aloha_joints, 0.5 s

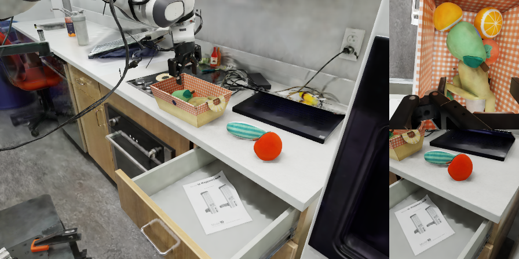R joints 42 46 -26 -72 25 125 90, 724 338 341, 16 11 -98, 96 22 18, 80. Camera 179 -447 695, 51 69 -51, 81 -59 0
[0.738, 0.808, -0.460, -1.251, 0.444, 2.174, 1.563, 0.91]

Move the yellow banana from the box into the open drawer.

[0.752, 0.802, -0.482, -1.280, 0.421, 2.203, 1.599, 0.90]
